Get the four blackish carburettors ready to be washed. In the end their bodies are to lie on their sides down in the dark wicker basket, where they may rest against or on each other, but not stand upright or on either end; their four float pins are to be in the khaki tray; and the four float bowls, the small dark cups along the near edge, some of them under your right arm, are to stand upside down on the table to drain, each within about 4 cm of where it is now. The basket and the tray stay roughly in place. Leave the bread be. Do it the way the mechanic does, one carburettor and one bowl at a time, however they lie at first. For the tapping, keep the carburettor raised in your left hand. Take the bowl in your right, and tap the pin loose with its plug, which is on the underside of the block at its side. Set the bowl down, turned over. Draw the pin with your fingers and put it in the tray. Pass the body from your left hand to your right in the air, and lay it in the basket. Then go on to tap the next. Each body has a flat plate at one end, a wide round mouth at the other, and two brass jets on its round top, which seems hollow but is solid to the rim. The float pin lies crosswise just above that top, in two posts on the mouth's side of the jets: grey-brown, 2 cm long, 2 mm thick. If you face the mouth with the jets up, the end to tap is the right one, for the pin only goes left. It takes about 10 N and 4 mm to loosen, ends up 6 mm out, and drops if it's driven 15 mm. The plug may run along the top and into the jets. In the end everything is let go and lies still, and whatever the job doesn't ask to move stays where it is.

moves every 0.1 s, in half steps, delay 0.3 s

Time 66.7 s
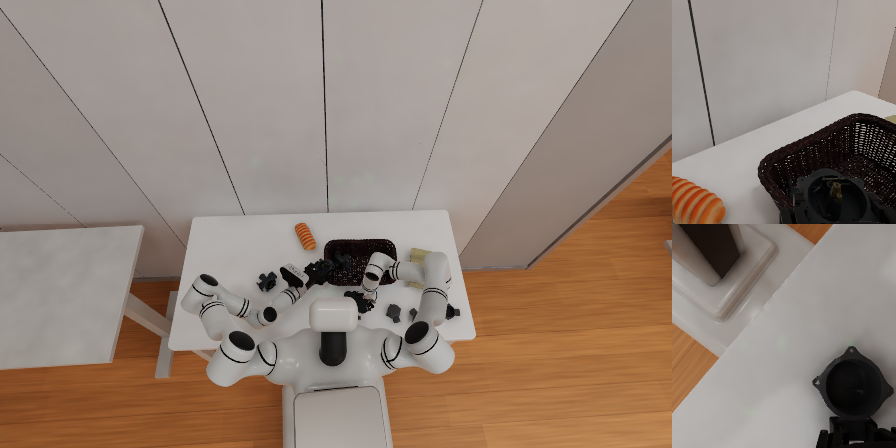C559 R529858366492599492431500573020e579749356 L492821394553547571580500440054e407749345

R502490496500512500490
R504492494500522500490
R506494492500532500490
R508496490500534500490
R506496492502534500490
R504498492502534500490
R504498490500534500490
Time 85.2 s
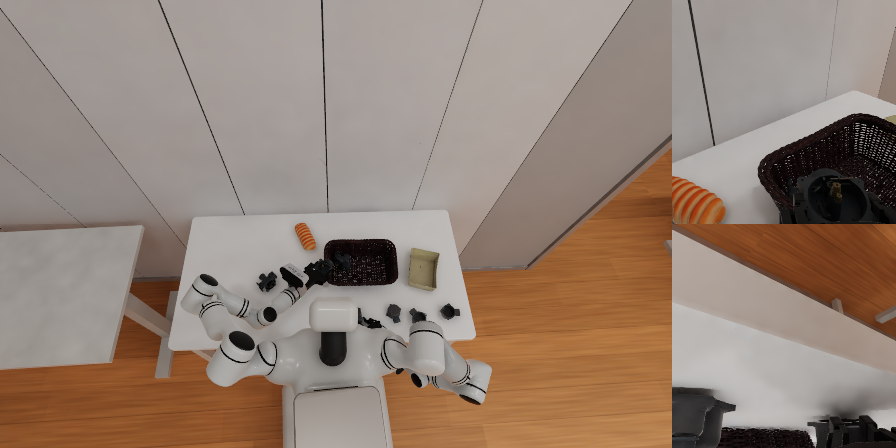C559 R528858353445550567423500436020e597771284 L492820394553547571580500440054e407749345

hold
hold
R500498500500500500519
R500498500500500500519
R498496502502500500515
R496494504
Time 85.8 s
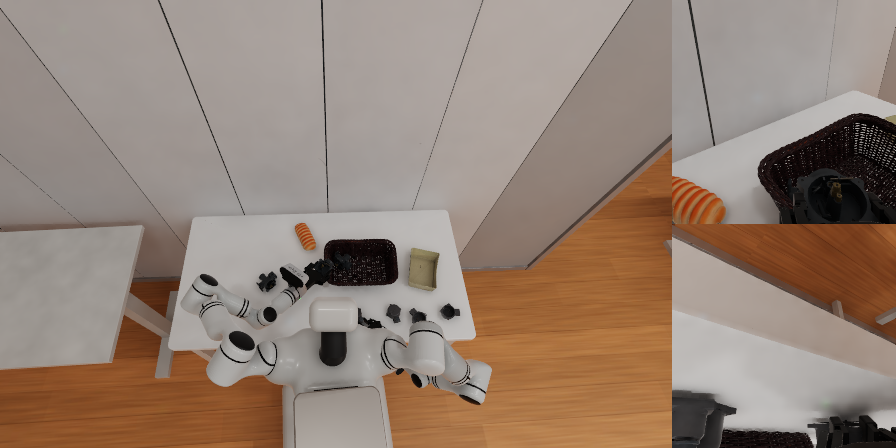C559 R528859353445550567423500437021e597771284 L492820394553547571580500440054e407749345

R498494504
R500496502
R500496502
R506476492504494492500
R515458483509488486500
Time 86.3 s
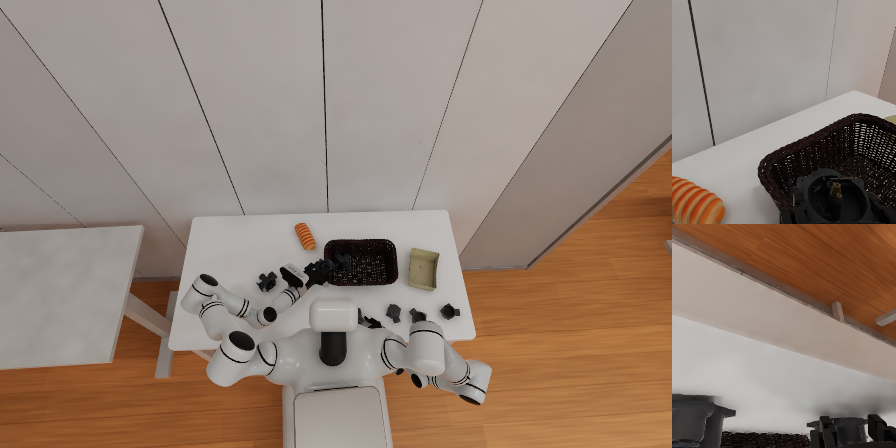C559 R528859353445550567423500436037e598770283 L492820394553547571580500440054e407749345

R515444483511486482500
R511436488511484478500
R504454494507490488500
R500456502507490486500
R494444510511484478500
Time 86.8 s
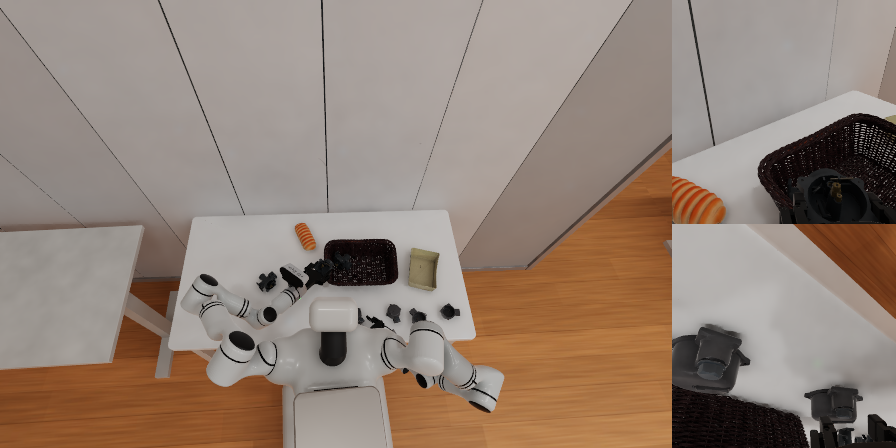C559 R530849350445551565430513430037e602764278 L492820394553547571580500440054e407749345

R494456510508492490500
R489472512504492490500 L500500502506502506490
R481468523507488484500 L500500504511504513490
R483470523532468463500 L500500504515506517490
R494494504551448440500 L500500506519506519490
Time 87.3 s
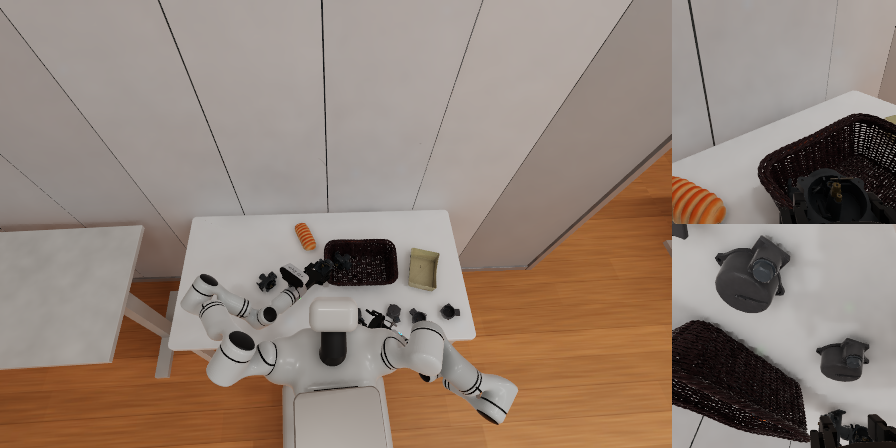C559 R529837352445554564440528425037e603757271 L492820394553546571580501439054e407749345

R502502498557444434500 L500498508519506519490
R500500500557444434500 L502498506519508521490
R500502500557444434500 L500498506521508521490
R500502500557444434500 L500498506521506521490
R500500500557444434500 L500498506519506521490
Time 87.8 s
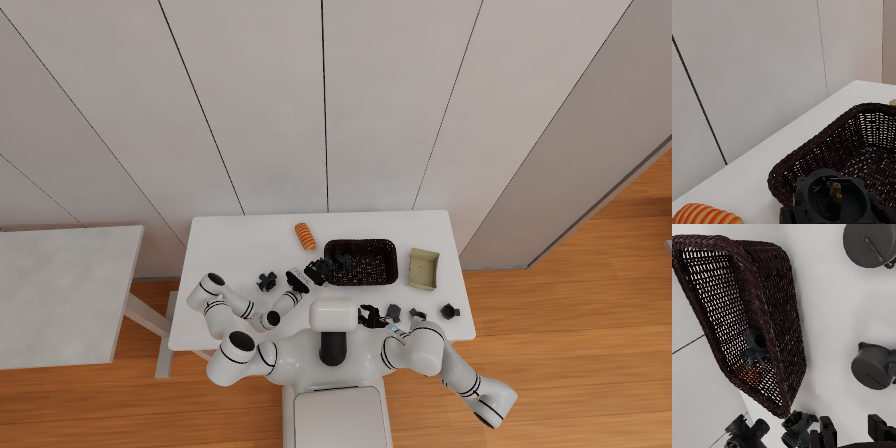C559 R527833355445554563494573432037e602757269 L492820395550544575574524437054e411751347

R502502498557444434500 L500498506519506521490
R500502500557444434500 L498498508519506523490
R500502500557444432500 L500498508519506523490
R491494516540464460474 L500498508519506521490
R481484533523484487474 L500498506519504523490
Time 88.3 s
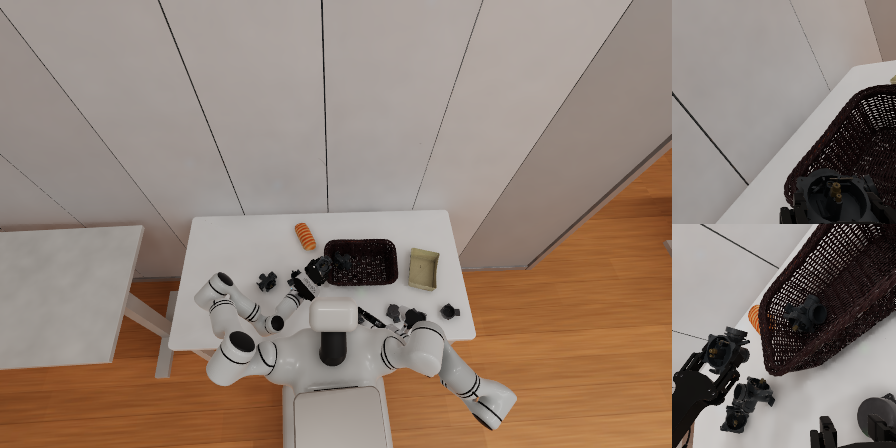C559 R527833355445554563567574494037e601758269 L491820397546540579562550439054e416754348

R468476547520488493484 L500496506519504523490
R464472552522486491500 L502498506517504521490
R459468556523484487500 L498500506515504519490
R459468556521484485500 L500498506513504517490
R459468556519484485500 L500498504508502510490
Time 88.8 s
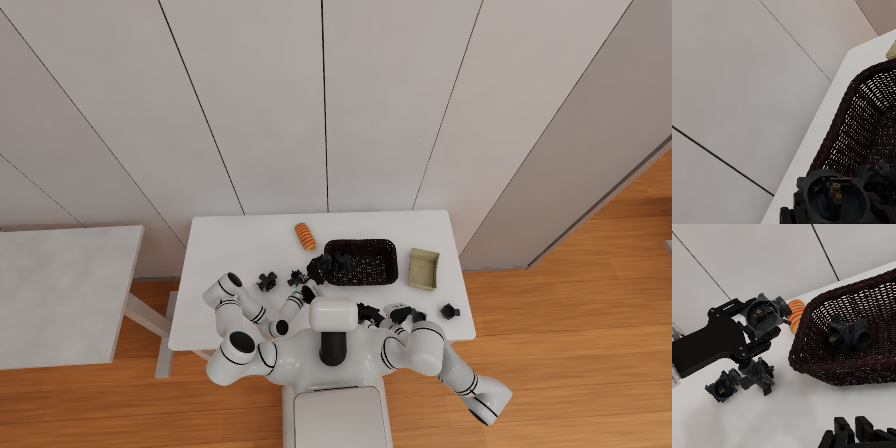C559 R523830362443550565581549533012e600761273 L491819398543535583546571447054e422756349

R459470556517484483500e508522582
R460470554513484479500e509514603
R458468554507486480500
R460466554507482474500
R464472548505484474500
